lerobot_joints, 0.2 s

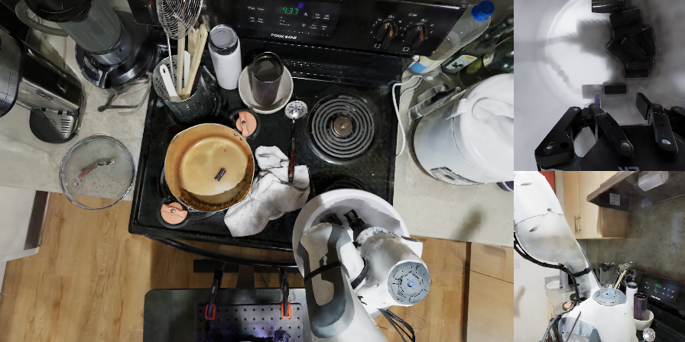R joints -23 12 -13 -149 26 172 -5, 378 -305 48, 18 -10 -98, 83 56 9, 54. Camera 446 -33 861, 11 -1 -99, -3 -100 1
{"j1.pos": -22.8, "j2.pos": 12.1, "j3.pos": -12.7, "j4.pos": -148.7, "j5.pos": 25.6, "j6.pos": 172.1, "j7.pos": -4.9, "grip.pos": 65}

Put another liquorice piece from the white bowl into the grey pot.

{"j1.pos": -23.0, "j2.pos": 12.3, "j3.pos": -12.4, "j4.pos": -148.7, "j5.pos": 25.9, "j6.pos": 172.2, "j7.pos": -5.1, "grip.pos": 65}
